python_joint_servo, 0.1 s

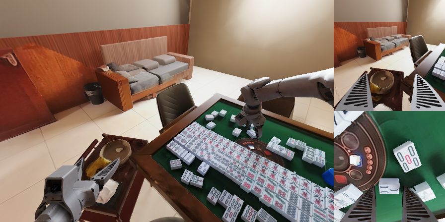R joints 45 -38 -134 -57 4 -8 59, 630 -500 4, 12 -41 -90, 96 26 0, 71. L joints 128 -4 -9 -163 -4 17 -6, 343 269 141, 93 2 -37, 2 -100 -2, 118. Base. Camera 49 25 583, 81 0 -59, 0 -100 0
right.servo_j([0.779, -0.669, -2.335, -0.995, 0.061, -0.141, 1.035])
right.gripper.move(0.071)
left.servo_j([2.228, -0.073, -0.151, -2.846, -0.074, 0.295, -0.100])
left.gripper.move(0.118)
base.move(0.000, 0.000, 0.000)

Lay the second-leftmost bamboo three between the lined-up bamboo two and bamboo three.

right.servo_j([0.769, -0.660, -2.330, -0.966, 0.070, -0.125, 1.038])
right.gripper.move(0.045)
